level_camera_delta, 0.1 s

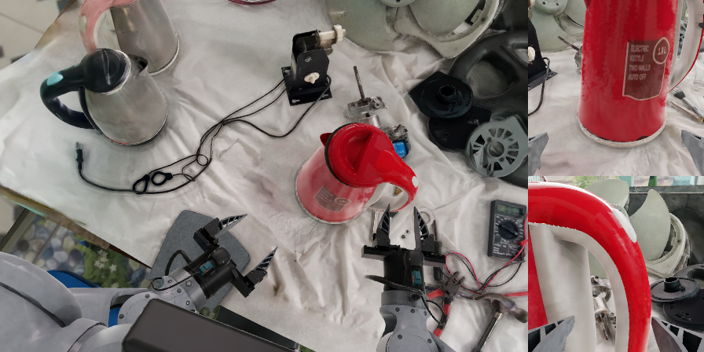R 255 768 186, 13 12 98, 99 0 -13, 45. L -12 785 144, 68 35 64, 69 0 -73, 82. Camera 942, 0 95 31, 100 0 0

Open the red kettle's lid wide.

R500487499490493495501 L500500500500500500501
